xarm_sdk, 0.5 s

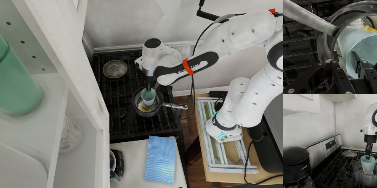R 451 -151 186, 2 -3 -100, -1 100 -3, 29. Camera 466 410 966, 3 -55 -83, -100 -5 0
arm.set_servo_cartesian([451.5, -150.5, 185.7, -178.5, 1.2, -179.4])
arm.set_gripper_position(274)

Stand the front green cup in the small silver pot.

arm.set_servo_cartesian([451.2, -148.2, 189.9, -179.0, 1.3, -179.6])
arm.set_gripper_position(268)
